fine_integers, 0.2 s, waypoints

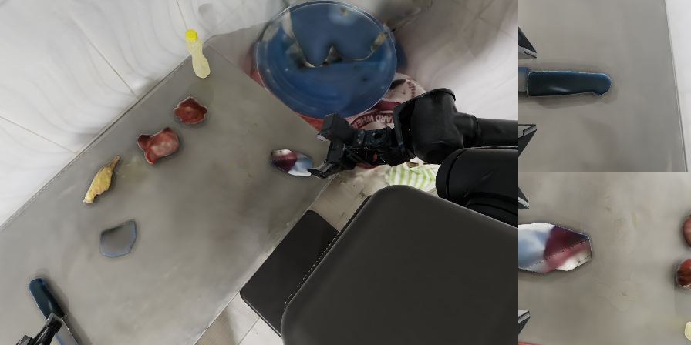R 235 -244 73, 56 24 -79, 40 -92 0, 92. L 433 503 83, 53 -7 -85, -13 -99 0, 64. Camera 192 28 763, 17 -19 -97, -75 -67 0
23509,-24378,7318,-27929,-5886,-9581,9189,43345,50313,8297,29766,-1968,8548,6390

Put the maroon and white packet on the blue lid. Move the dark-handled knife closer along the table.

23621,-23673,6898,-27840,-6169,-9526,9166,43495,50920,8193,29829,-1850,8335,6376
